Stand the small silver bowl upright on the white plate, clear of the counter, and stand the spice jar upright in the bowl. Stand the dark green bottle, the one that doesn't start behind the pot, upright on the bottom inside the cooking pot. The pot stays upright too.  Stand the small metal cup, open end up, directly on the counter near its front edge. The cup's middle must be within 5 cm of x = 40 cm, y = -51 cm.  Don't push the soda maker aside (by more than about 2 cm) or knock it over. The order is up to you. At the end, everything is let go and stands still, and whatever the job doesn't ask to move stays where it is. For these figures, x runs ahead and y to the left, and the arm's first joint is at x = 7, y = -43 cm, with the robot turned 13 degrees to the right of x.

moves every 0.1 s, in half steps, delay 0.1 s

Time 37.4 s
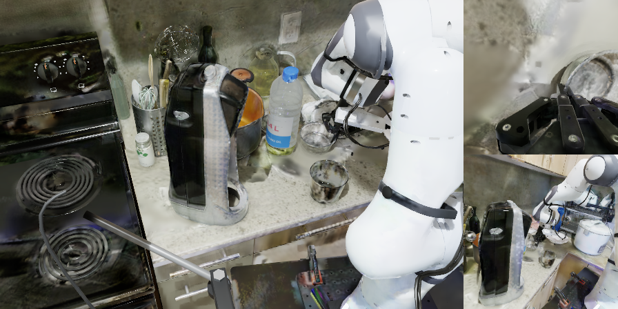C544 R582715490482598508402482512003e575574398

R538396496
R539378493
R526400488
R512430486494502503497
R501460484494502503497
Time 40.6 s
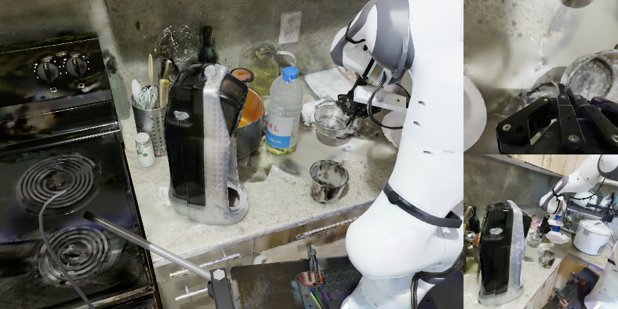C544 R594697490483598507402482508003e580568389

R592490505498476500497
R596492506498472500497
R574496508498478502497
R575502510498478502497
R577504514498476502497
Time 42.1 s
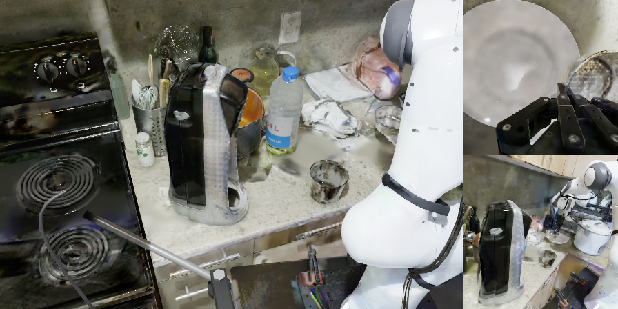C544 R639698495484599500404484478003e592579404

R567518525501486506497
R570520529501486506497
R574522530503486508497
R578532530503486508497
R572538529503488508497
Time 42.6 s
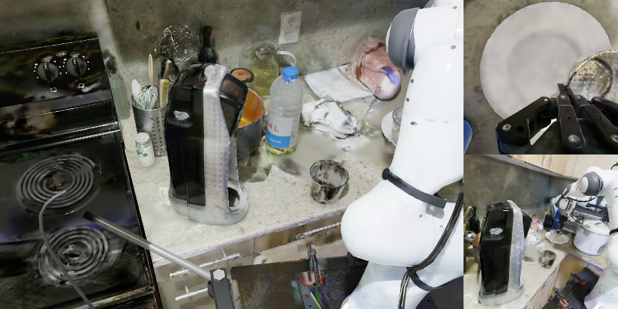C544 R653701497484599498406485471003e598586410

R553536526503490508497
R535538525503492508497
R518536523503494508497
R510534521504494510497
R505530517506496509497
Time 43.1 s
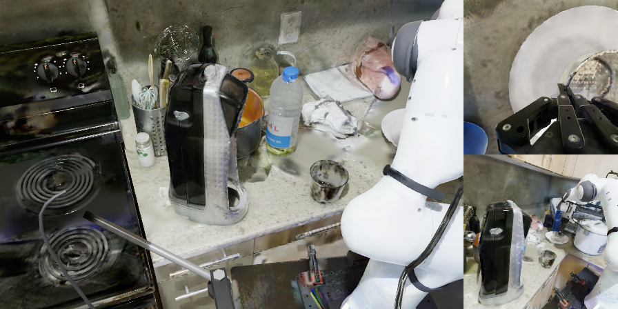C544 R661708499485599496407484468003e603593415

R504520513506496509497
R502516512505498507497
R502514512505498507497
R500516514505498507497
R500518514507498507497
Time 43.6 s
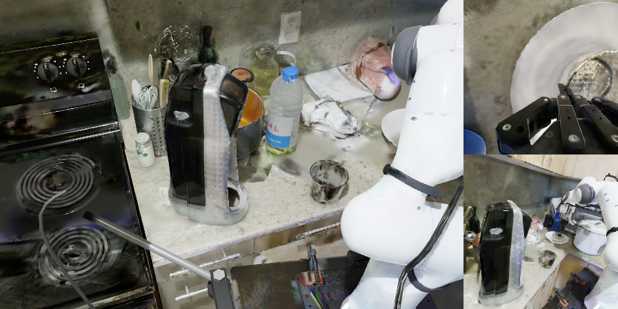C544 R661712499484599495407484467003e604596417

R500518512507498507497
R502514512507498507497
R502508514507498507497
R503504516509500507497
R502504514507500507497
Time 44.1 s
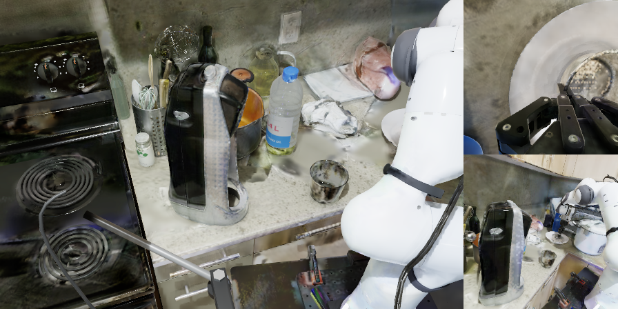C544 R661714499483599495407483467003e605597417

R502504514507500505497
R502502514507498505497
R502502510507498505497
R503502508
R503502504
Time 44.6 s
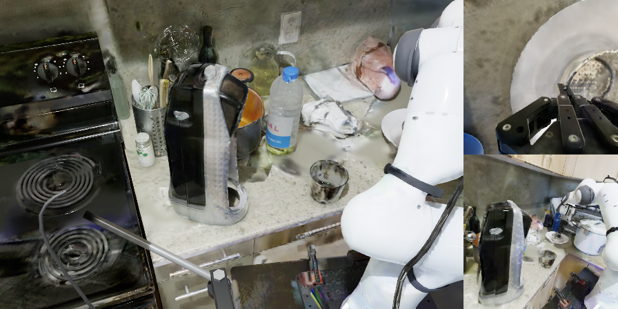C544 R661714500481598498408481466003e606598417

hold
hold
hold
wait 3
R498502500500500498537
R498502500500500498537
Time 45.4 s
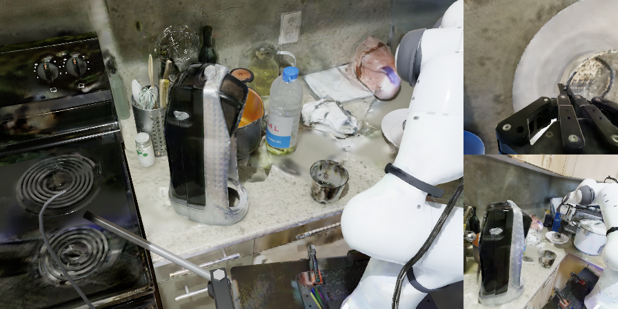C544 R662714501481598499408481465006e607598417

R498502498500500498534
R499498496498500500525
R499496496498502500516
R499494496498502500507
R499494496
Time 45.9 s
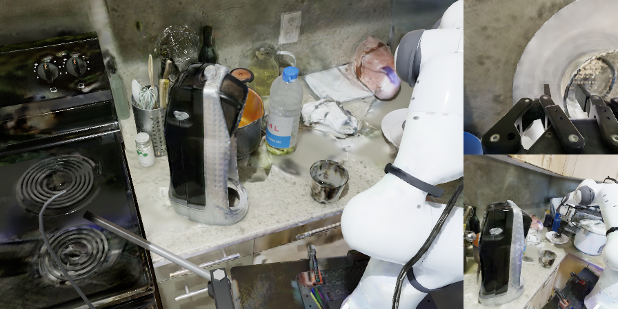C544 R662715501481598499408482465040e606598417

R499494496
R499494496
R499494496
R499494496
R497494496
R495494497
R502466498
R506438499
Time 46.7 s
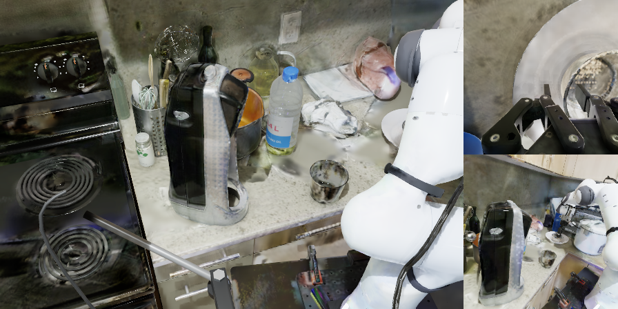C544 R662715501481598498408482466040e606597417

R506422499
R504418499
R476430502500504498500
R451442508500508498500
R444462505499508496500
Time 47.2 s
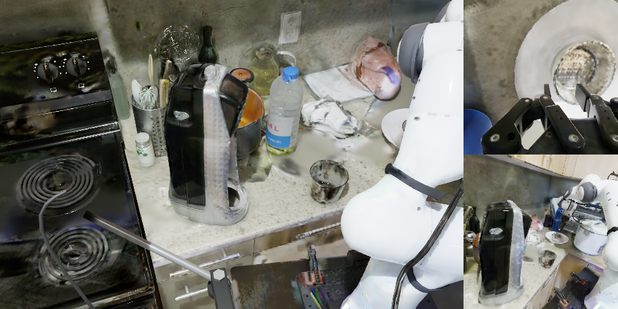C544 R660700503480598500407481468040e604593414

R429472502499508496500
R423474499499510496500
R419472501501512496500
R439478498503510495500
R437478498505510495500
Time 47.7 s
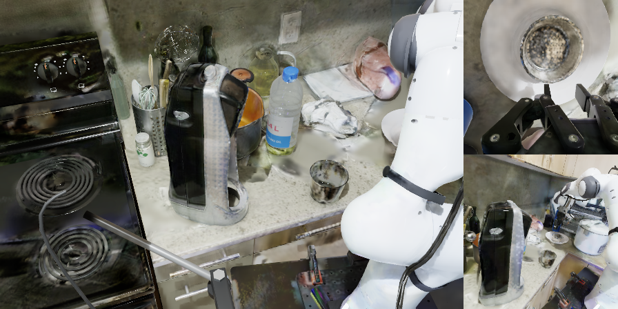C544 R645694507480598501405481474040e598587411

R435478499505510495500
R425474500505512495500
R437480498505510495500
R431478499505508495500
R429478500505510495500
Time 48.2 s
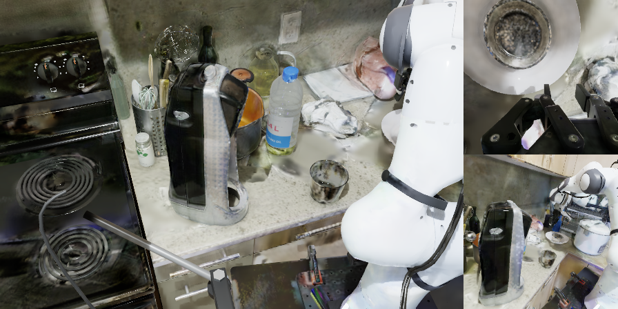C544 R632689510480598504404481481040e592582407

R421476503507510493500
R435480501507508493500
R431480499507508495500
R427478500507510495500
R421476501509510494500
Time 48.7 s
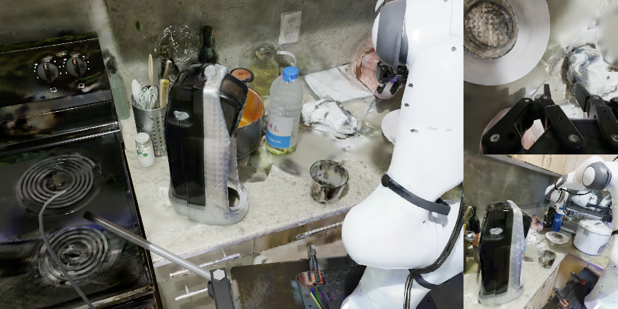C544 R618684512482598508402483487040e587577403

R435480499507508495500
R431478497509506494500
R429476498510506496500
R421474499512508496500
R435478499510506496500
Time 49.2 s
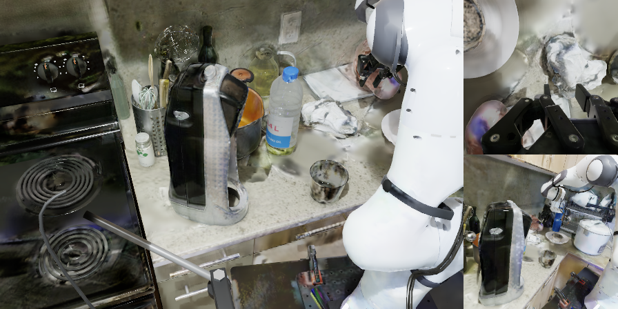C544 R604679514483598512402484491040e583574398

R433476497511506494500
R430474495511506494500
R422472497513506494500
R434476495512504496500
R432476493513504496500
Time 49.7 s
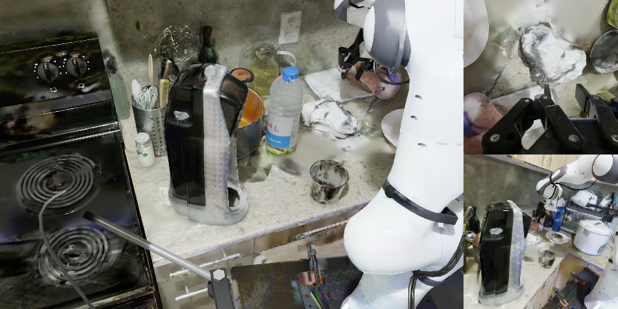C544 R589673516485597518401485495040e580570393

R430474491515504495500
R421470491515502493500
R433476489513502496500
R431472487513500496507
R431472487515502495507
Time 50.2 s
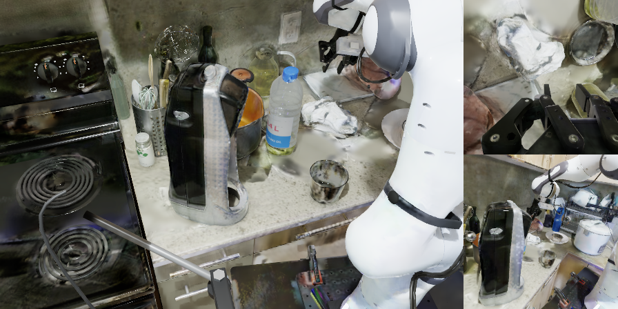C544 R575668516486596524401487496042e578567387

R425468486517502495505
R435474486515500495500
R430472483513498496500
R430472481515498495500
R422468481515500495500
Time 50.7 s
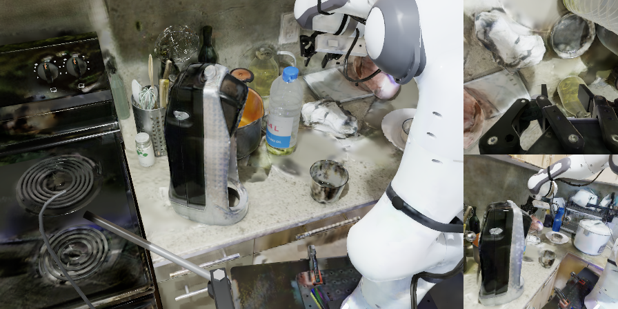C544 R562662515488594531401488497047e576565382

R434474483514500498500
R432472479514498498505
R430470479516498497505
R421468479515498495500
R434474479514498498500
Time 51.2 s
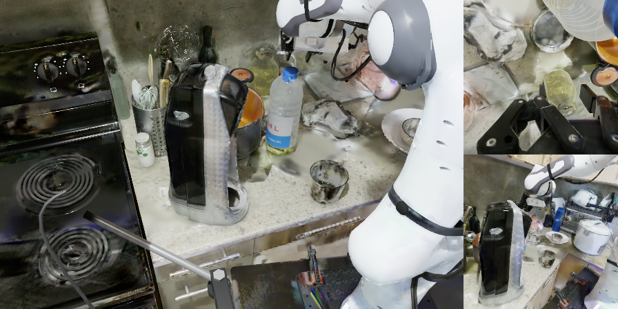C544 R548656513490592537401490497052e576564378

R429474477512496498500
R429472475512496498500
R421468475514498498500
R433474477512498498500
R429474475510496498505
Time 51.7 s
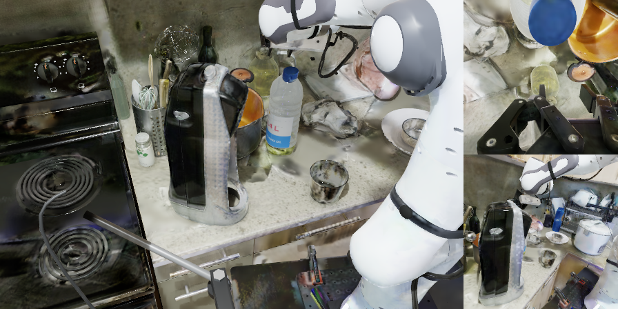C544 R533651510490590542400491497052e575563374

R427474476510496498505
R420470473510496496500
R431476477508498497500
R427474478508498497500
R425472478506498497500
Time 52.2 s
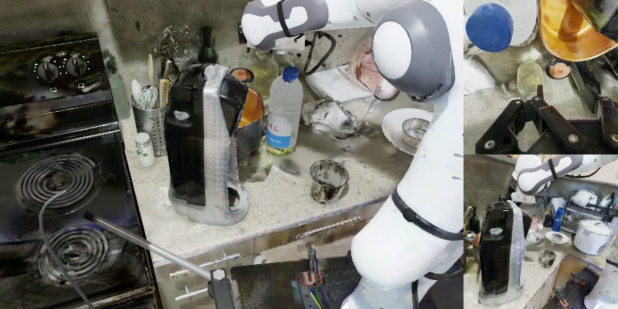C544 R520646506490588546400491496057e574562372

R419468477506498497500
R432472481
R430472479503498495505
R428472480503498495505
R417470477503498495500
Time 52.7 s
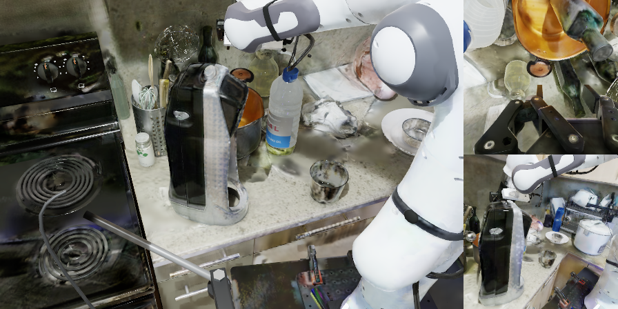C544 R507641501490587548400491496062e572562370

R428476482
R426478482
R422482485501500494500
R412482484503500493500
R421486489503500493500
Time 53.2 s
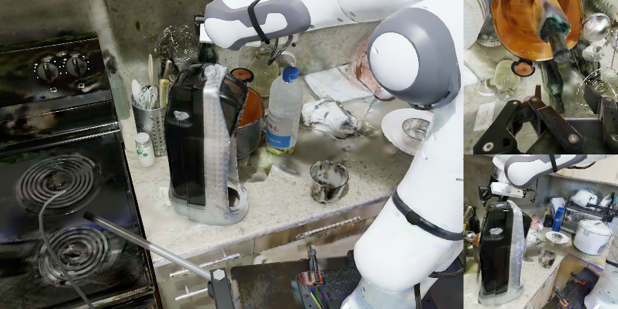C544 R494636496491587548400492497062e570562370

R417490489503500495505
R415490488501500496505
R406488485
R419492489
R417494487503500495500
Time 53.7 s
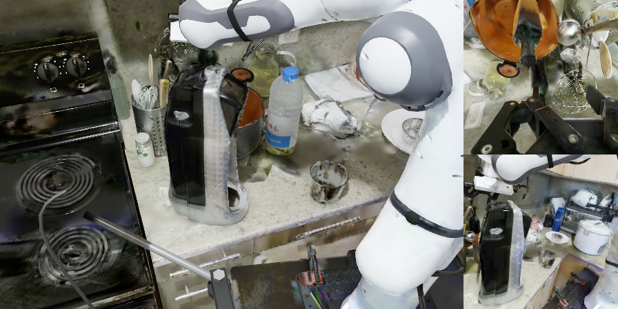C544 R479632490492587549400492498067e565564372

R415496488503502493500
R404496484503504493500
R415498486
R413504486503502495500
R410508485505504495500
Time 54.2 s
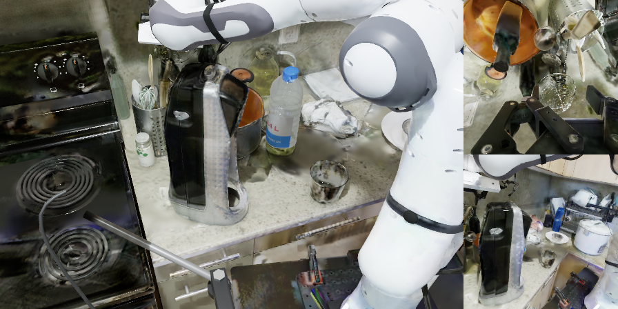C544 R466631485495586550400494501067e559566374

R403512480505504495500
R416512484503502495500
R416522482506504497500
R418530481508506497500
R417536477509508494500
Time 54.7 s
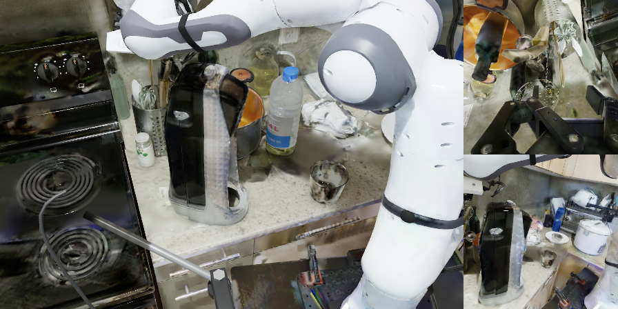C544 R453632480498585553400495505067e552569377

R418552473509510494500
R422564472511512494500
R436564478511510494500
R448576482513510494500
R459582485515512493500
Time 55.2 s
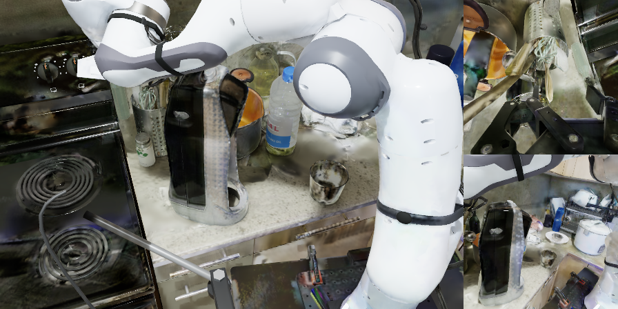C544 R442643473505582558401497513067e543574378

R465590484517514493500
R472572488513510494500
R478576487513508494500
R486580490513508494500
R490590489515510493500
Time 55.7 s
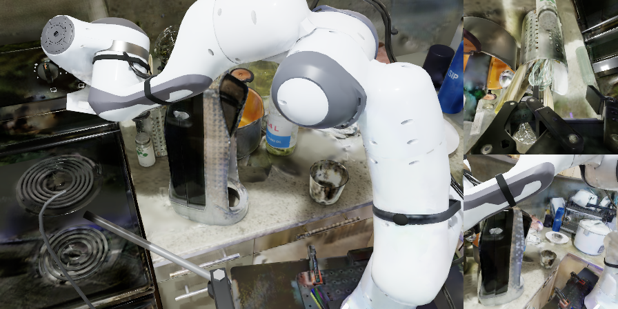C544 R438656470512576564402498522067e536579379

R492580489511508494500
R496588488511508494500
R502590489511508494500
R504590489513508492500
R504584489511506492500
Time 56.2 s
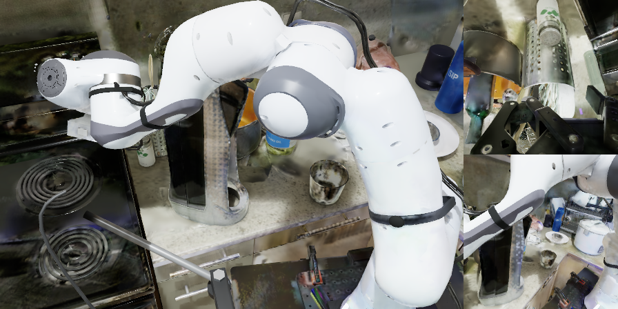C544 R439671469520571568405498530067e530584379

R503574491509502492500
R503562495507500495500
R504552497505500495500
R504544497
R501540496
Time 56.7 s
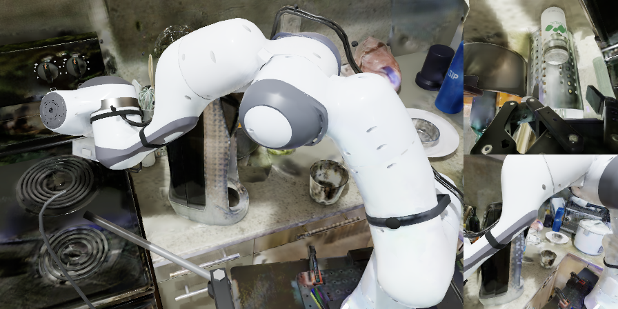C544 R440681468524567570406499533067e526588380

R499536496501498496500
R499534496
R497534494
R497534494503496495500
R495530495503496495500
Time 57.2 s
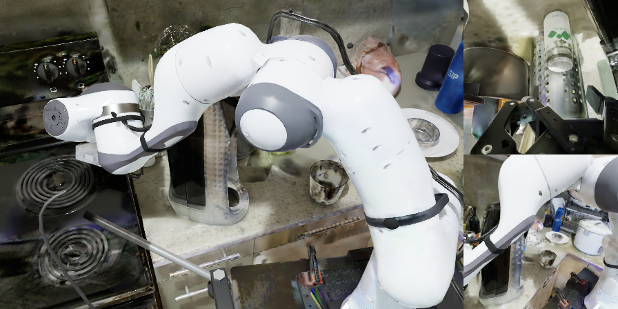C544 R441685469525567570406499535067e525590380

R495526495501496496500
R495520495
R495516495
R493514495
R493514495
R493514495
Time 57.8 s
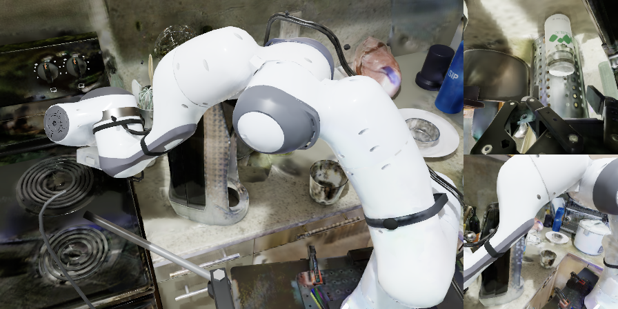C544 R441686468526566571406499535067e524591380

R495510497
R496506499
hold
hold
hold
